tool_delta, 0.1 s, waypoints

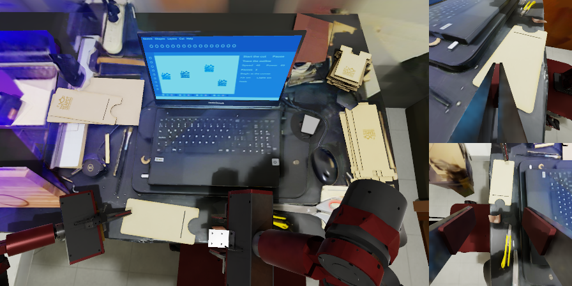R -24 527 -43, -49 87 3, 5 0 100, 60. L -284 686 -5, 77 58 26, 32 1 -95, 0. Camera 717, -6 96 27, 100 6 0

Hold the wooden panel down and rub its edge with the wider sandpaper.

R501500500500500500501 L496502502501501500500
